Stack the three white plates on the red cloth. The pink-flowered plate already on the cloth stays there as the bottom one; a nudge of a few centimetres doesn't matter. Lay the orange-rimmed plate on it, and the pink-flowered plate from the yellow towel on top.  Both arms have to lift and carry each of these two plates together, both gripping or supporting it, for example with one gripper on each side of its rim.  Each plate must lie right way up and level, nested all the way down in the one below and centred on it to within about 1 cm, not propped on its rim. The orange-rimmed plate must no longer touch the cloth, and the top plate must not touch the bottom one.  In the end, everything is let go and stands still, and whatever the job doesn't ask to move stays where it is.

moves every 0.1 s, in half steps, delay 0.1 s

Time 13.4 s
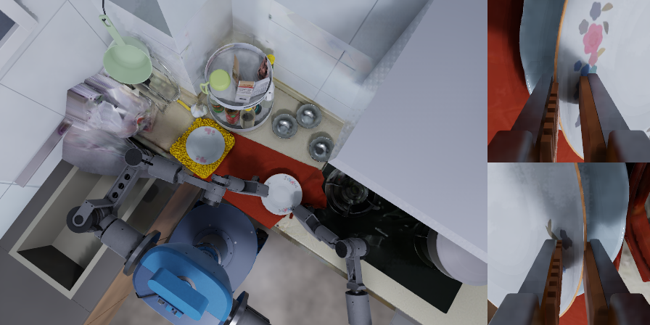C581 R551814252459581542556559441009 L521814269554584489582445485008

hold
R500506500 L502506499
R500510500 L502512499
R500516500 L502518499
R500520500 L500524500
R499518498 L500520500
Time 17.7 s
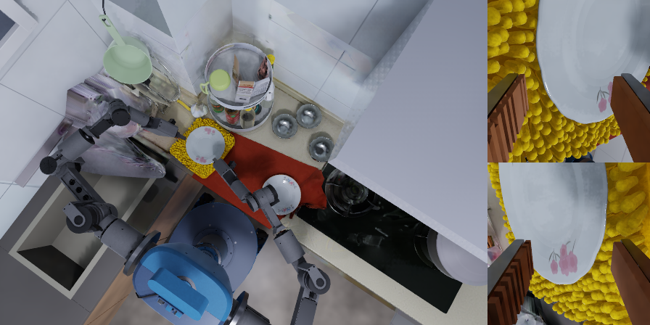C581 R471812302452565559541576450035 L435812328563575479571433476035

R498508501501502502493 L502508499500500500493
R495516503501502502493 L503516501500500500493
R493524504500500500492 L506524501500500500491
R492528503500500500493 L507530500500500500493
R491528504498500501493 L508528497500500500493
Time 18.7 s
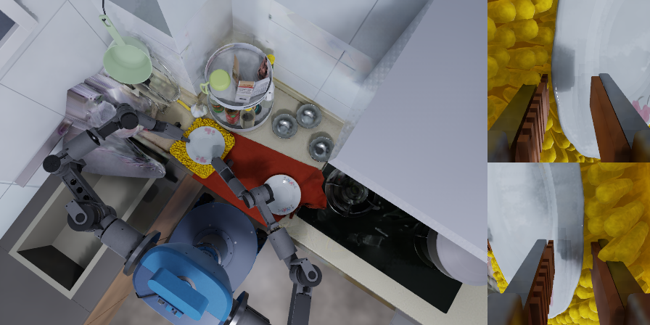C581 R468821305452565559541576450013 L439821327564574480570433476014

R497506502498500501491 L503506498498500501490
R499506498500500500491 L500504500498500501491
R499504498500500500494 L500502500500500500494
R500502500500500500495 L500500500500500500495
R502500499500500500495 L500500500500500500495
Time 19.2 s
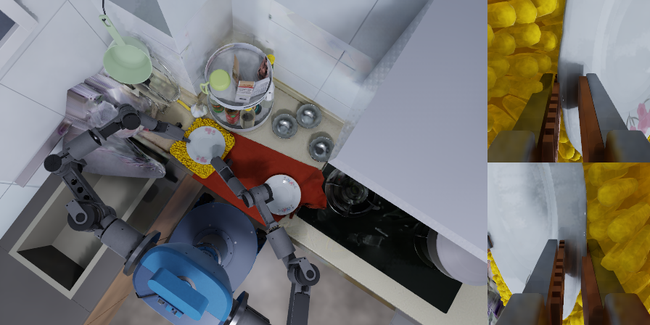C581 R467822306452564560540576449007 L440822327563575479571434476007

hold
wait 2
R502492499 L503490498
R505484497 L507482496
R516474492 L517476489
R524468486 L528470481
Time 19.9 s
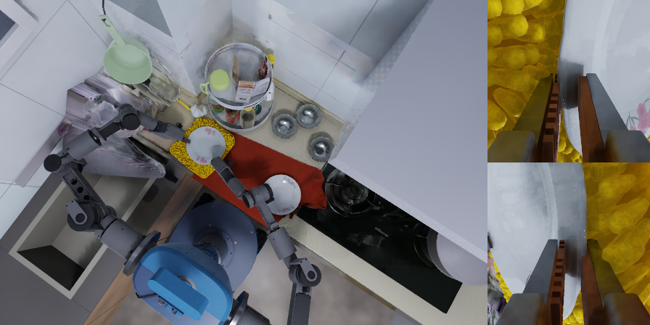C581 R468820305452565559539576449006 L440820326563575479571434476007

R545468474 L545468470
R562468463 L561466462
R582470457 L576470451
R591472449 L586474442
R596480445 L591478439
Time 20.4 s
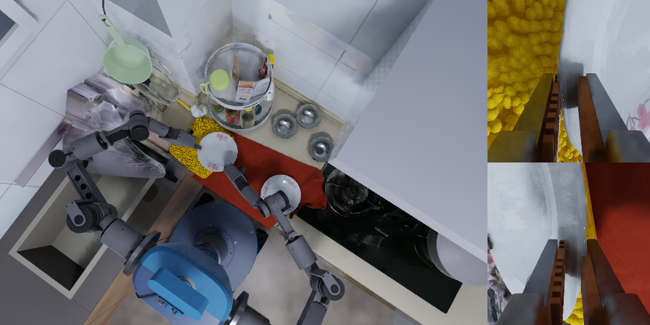C581 R484812295452565559540576448006 L456812316562575479571434476007

R597484444 L591484439
R596488443 L591488439
R596490443 L591490439
R596494443 L593494438
R596496443 L592496436
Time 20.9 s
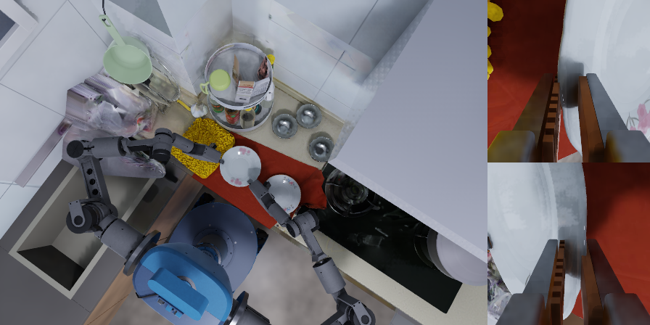C581 R508808279452565559540576449006 L480809299562575479572434476007

R595500441 L593498438
R595502441 L593502438
R595504441 L592506436
R592508440 L592508436
R582512450 L580510444
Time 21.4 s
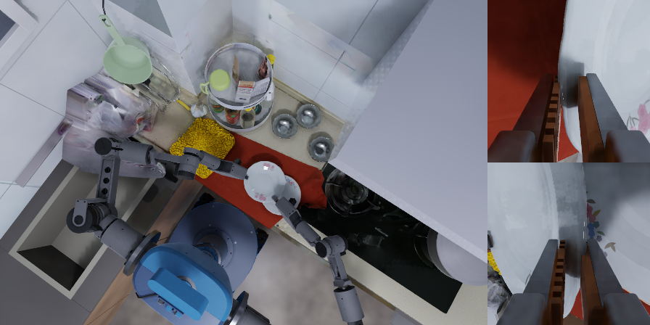C581 R533809262452565559541576449006 L505809283562575479572434476007

R569512456 L569512451
R553512464 L552514463
R541514475 L540514470
R525514483 L528512481
R515512490 L518510488
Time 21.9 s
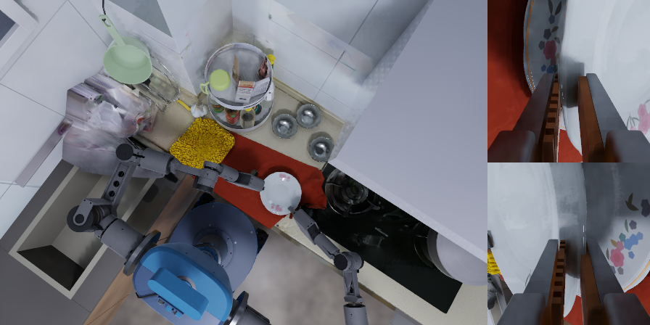C581 R548812252453565560540576449006 L520813273562575479572434476007

R506506494 L508506494
R499500498 L502500496
hold
hold
hold
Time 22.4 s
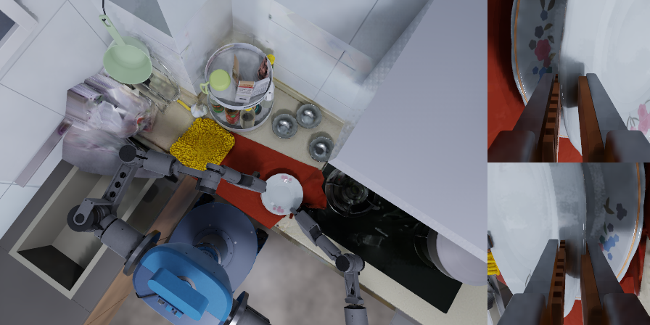C581 R550814251453565560540576449006 L522814272562575479572434476007

R499502498 L502504499
R499506498 L502508499
R497510499 L501512497
R497514499 L499516498
R497512499 L501514497
R497508499 L502510499
R500504500500500500514 L498506501499500498514
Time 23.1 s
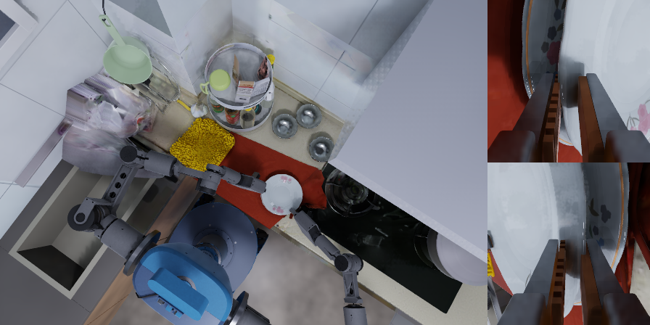C581 R550817251453565559540576449006 L522818272562575479571434476007

R501502497500498500506 L497502499499500498505
R502500496500500500506 L496500501500500500506
R504500495500502500507 L494500502500500500507
R506498494500500500512 L492500503500500500512
R506496494501500502510 L492498503500500500510
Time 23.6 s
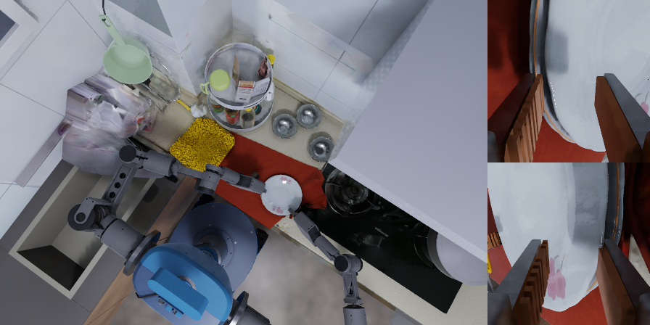C581 R549817250452565559541576450024 L521818271563575478571433476025

R503498498 L495498503
hold
hold
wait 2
R506492491 L489494502
R513486484 L482488505
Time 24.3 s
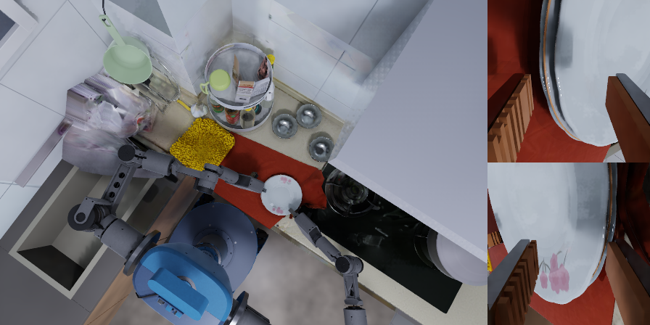C581 R550817249451564559541576450030 L519818272563575479571433476031

R520466477500502500512 L473466511500500500511
R523448473500502500512 L466448513500500500511
R522434476500500500508 L470434513502500499509
R518426481500500500506 L476428511500500500506
R512442489 L486440507
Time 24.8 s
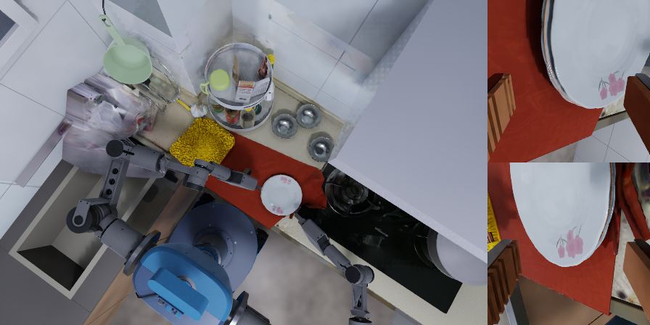C581 R555803242451565559540576450047 L511803275563575478571433476048

R507458496 L492458503
R503478498 L497480502
R502494499 L498496501
hold
hold
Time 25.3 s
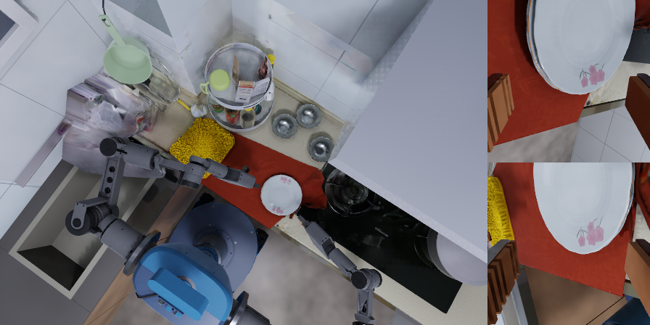C581 R556797241452564559541577450047 L510798275563574479570433476048

hold
hold
hold
hold
hold
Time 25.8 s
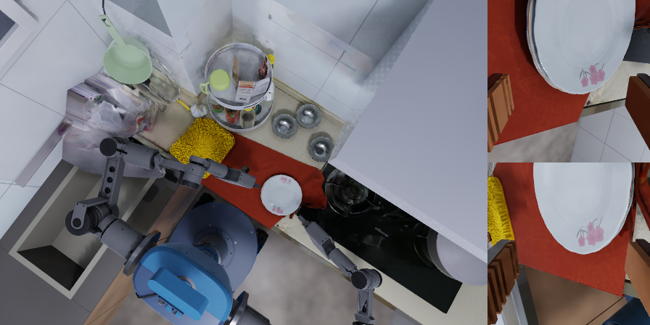C581 R556797241452564559541577450047 L510798275563574479570433476048

hold
hold
hold
hold
hold
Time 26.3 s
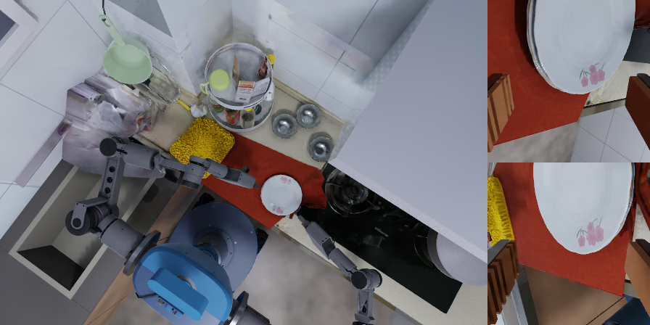C581 R556797241452564559541577450047 L510798275563574479570433476048

done
